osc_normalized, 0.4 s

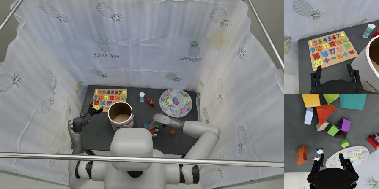R 423 -175 87, 34 -18 -92, 82 54 19, 43. L 471 329 211, 79 -20 -58, -25 -97 -1, 72. Camera -121 -33 1366, 53 2 -85, 4 -100 0

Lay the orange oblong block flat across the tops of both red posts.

[-0.201, -0.123, -0.002, -0.174, -0.024, 0.174, -0.22, 0.000, 0.000, 0.000, 0.000, 0.000, 0.000, -1.00]
